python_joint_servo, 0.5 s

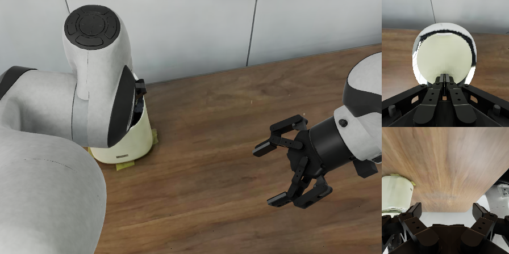R joints 12 -26 -29 -155 40 113 10, 350 -191 181, 1 77 -64, -100 1 0, 85. L joints 78 -12 -99 -127 -10 142 -63, 551 37 169, 26 1 -97, 4 -100 0, 2. Camera 5 10 1006, 49 -11 -87, -21 -98 0
right.servo_j([0.212, -0.448, -0.511, -2.701, 0.695, 1.964, 0.168])
right.gripper.move(0.085)
left.servo_j([1.360, -0.217, -1.732, -2.209, -0.171, 2.480, -1.104])
left.gripper.move(0.002)

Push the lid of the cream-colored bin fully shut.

left.servo_j([1.461, -0.260, -1.828, -2.205, -0.232, 2.503, -1.061])
left.gripper.move(0.000)
